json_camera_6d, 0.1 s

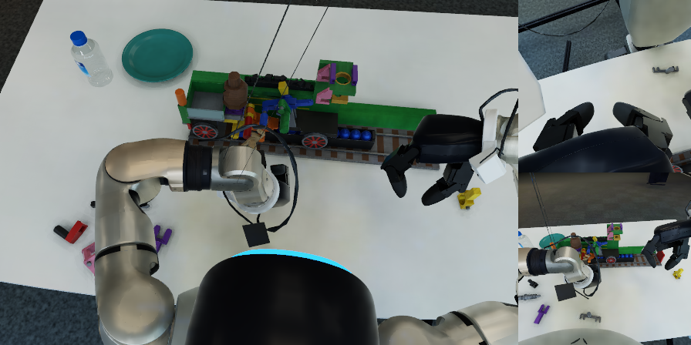R 222 30 536, -17 79 59, -95 -30 13, 25, tips -15 63 132, -15 95 129, -51 38 63. L -11 -30 683, -7 -78 62, 3 62 78, 12, tips 2 70 124, 4 89 130, 43 37 57. Camera 699, 0 -44 -90
{"right": {"position": [0.222, 0.030, 0.536], "rotation": [-0.278, 0.532, -0.800, -0.945, -0.300, 0.129], "gripper": 0.025, "thumb": [-0.015, 0.063, 0.132], "index": [-0.015, 0.095, 0.129], "middle": [-0.051, 0.038, 0.063]}, "left": {"position": [-0.011, -0.030, 0.683], "rotation": [0.997, -0.075, 0.017, 0.033, 0.623, 0.782], "gripper": 0.012, "thumb": [0.002, 0.070, 0.124], "index": [0.004, 0.089, 0.130], "middle": [0.043, 0.037, 0.057]}}

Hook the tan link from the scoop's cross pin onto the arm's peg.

{"right": {"position": [0.222, 0.030, 0.536], "rotation": [-0.278, 0.531, -0.800, -0.945, -0.300, 0.129], "gripper": 0.030, "thumb": [-0.015, 0.063, 0.132], "index": [-0.015, 0.095, 0.129], "middle": [-0.051, 0.038, 0.063]}, "left": {"position": [0.001, -0.034, 0.692], "rotation": [0.998, 0.039, 0.051, -0.064, 0.540, 0.839], "gripper": 0.000, "thumb": [0.002, 0.070, 0.124], "index": [0.004, 0.089, 0.130], "middle": [0.043, 0.037, 0.057]}}
